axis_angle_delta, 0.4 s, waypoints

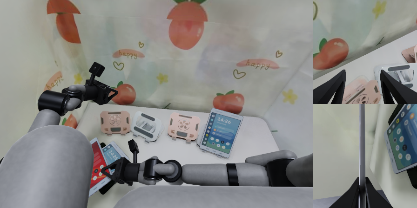R 281 248 128, 13 96 -26, 9 -27 -96, 7. L 565 261 257, 70 -51 -49, -59 -81 0, 47. Base. Camera 66 65 675, 71 1 -71, 1 -100 0

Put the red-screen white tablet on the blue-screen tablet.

right position: 0.0 0.0 0.0; gripper: 0.0
left position: 0.0 0.0 0.0; gripper: 4.7
base: 1.9 -0.4 0.0
